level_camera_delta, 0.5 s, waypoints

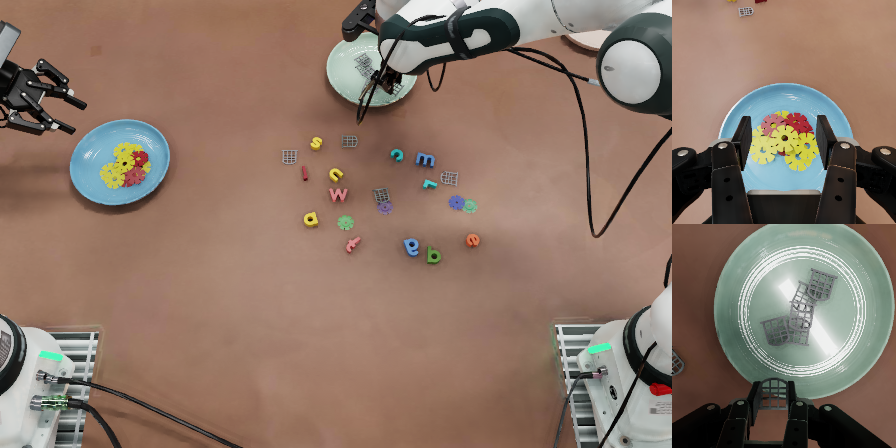R 123 1016 788, 2 100 4, 60 -5 80, 29. L -472 920 636, 77 62 -16, -20 0 -98, 53. Camera 1083, 0 91 42, 100 0 0

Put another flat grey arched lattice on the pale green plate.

R493529568496516503471 L500500500500500500501
